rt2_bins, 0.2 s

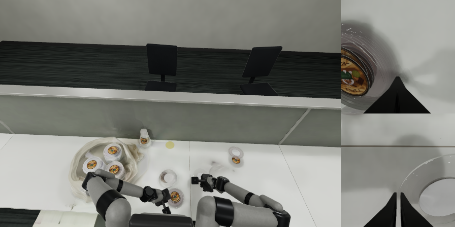R 333 -219 71, 13 29 -95, 99 0 13, 5. L 249 13 19, 11 -25 -96, -40 87 -27, 0. Camera -101 -22 1197, 69 3 -72, 6 -100 2

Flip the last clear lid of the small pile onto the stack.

0 121 127 132 147 119 127 255 128 128 129 128 128 128 255
